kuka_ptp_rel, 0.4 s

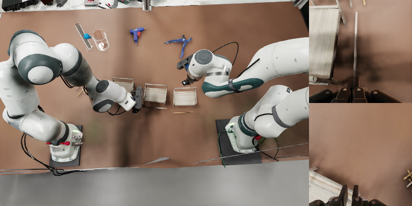R joints 57 -13 -6 -158 -19 147 39, 257 -227 139, 15 -5 -99, 45 -88 11, 12. L joints -29 25 -33 -158 9 204 34, 157 65 39, -2 -50 -86, -99 13 -6, 3. Camera -224 12 1145, 34 -2 -94, -5 -100 0

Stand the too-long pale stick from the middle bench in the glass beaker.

R: PTP_REL {A1 -14.58, A2 1.99, A3 2.22, A4 -7.27, A5 -17.93, A6 11.40, A7 33.79}
R: GRIP(11.5)
L: PTP_REL {A1 8.05, A2 -5.37, A3 -7.28, A4 -1.32, A5 4.92, A6 -4.42, A7 -5.43}
L: GRIP(0.0)
